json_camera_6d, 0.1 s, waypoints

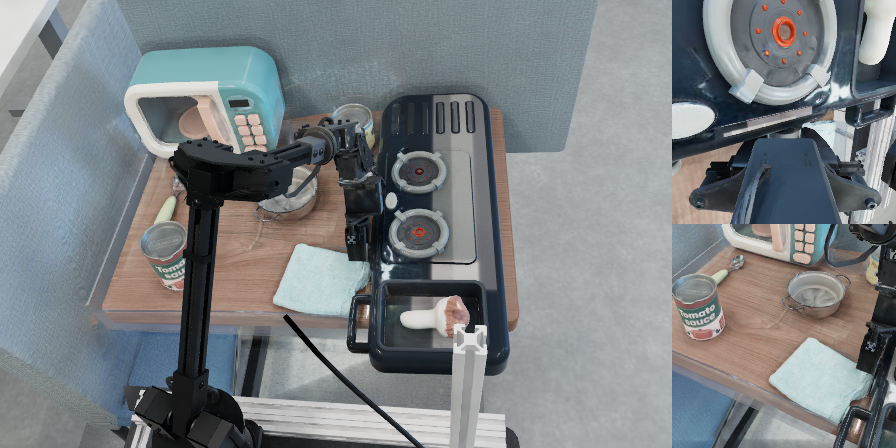R 31 31 871, 11 93 35, -16 36 -92, 28. Camera 744, -13 -60 -79
{"arm": {"position": [0.031, 0.031, 0.871], "rotation": [0.980, -0.047, -0.194, -0.165, 0.360, -0.918], "gripper": 0.028}}

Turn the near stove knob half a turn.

{"arm": {"position": [0.033, 0.032, 0.868], "rotation": [0.976, -0.042, -0.214, -0.139, 0.636, -0.759], "gripper": 0.024}}
